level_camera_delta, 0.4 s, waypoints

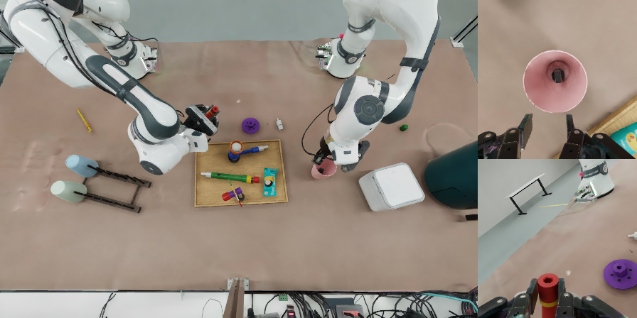R -112 758 476, 43 41 80, 67 45 -59, 24. L 288 805 304, -2 100 5, -63 3 -78, 40. Camera 933, -2 94 34, 100 2 0

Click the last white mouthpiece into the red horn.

R528444507525501482476 L466507562511524504499
